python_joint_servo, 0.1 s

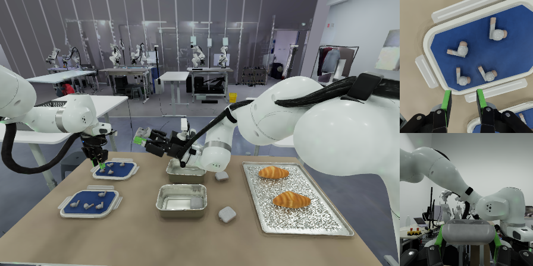R joints 35 26 -1 -110 127 88 -140, 461 172 297, -12 89 43, 99 14 0, 60. L joints 3 15 1 -112 0 127 26, 601 442 65, -1 0 -100, -36 -93 0, 36. Camera -83 -43 575, 90 0 -44, 1 -100 1
right.servo_j([0.616, 0.455, -0.014, -1.922, 2.210, 1.540, -2.443])
right.gripper.move(0.060)
left.servo_j([0.045, 0.260, 0.013, -1.962, 0.000, 2.220, 0.446])
left.gripper.move(0.036)

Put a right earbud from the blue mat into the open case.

right.gripper.move(0.020)
left.servo_j([0.046, 0.286, 0.012, -1.979, 0.000, 2.263, 0.456])
